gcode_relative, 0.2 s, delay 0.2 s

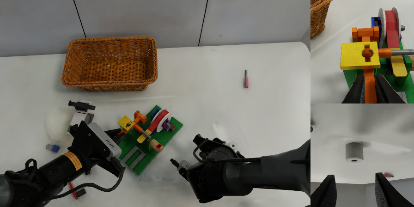R 216 -200 57, 49 -51 -71, 72 70 0, 35. L 256 86 120, 62 -63 -46, -71 -70 -1, 10. Camera -1 15 684, 52 -4 -85, -9 -100 0

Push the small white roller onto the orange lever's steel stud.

T1 G91 G1 X6.4 Y-6.6 Z-9.2 A0.0 B0.0 C0.0 S36.0
T2 G91 G1 X0.0 Y0.0 Z0.0 A0.0 B0.0 C0.0 S0.0
